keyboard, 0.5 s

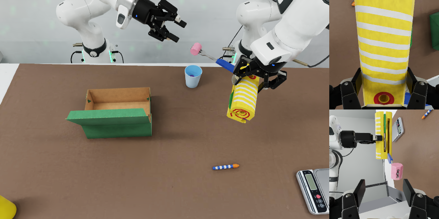R 52 529 704, 86 32 -39, -29 95 14, 66. L 258 600 533, -21 97 11, -93 -24 27, 69. Camera 896, 0 81 59, 100 0 0

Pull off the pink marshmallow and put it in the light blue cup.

R> s1 x1 L> a1 r4 i1 q1 x40
